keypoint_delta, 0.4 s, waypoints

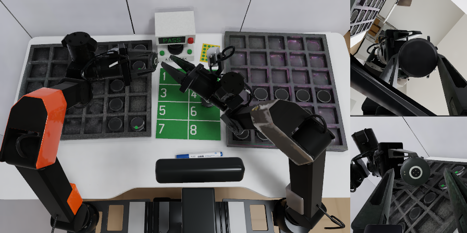R -25 581 377, -82 -17 55, 36 59 72, 59. L -75 591 385, 97 12 22, -3 -81 59, 46. Camera 790, -1 94 35, 100 2 0

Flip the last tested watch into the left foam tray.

R532501475505618550567618510 L491517481493548512463544564
